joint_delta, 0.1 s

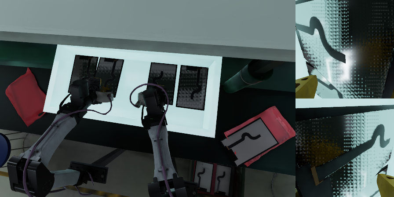R joints 20 110 68 -17 12 -72, 442 -104 56, 56 -2 -83, 83 -2 56, 71. L joints -2 105 63 -14 -1 89, 446 214 60, 56 -1 -83, -83 2 -56, 71. Camera 331 -149 840, 11 13 -99, 12 -99 -12

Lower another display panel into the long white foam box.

R485554608317453511523 L501560610313506499524
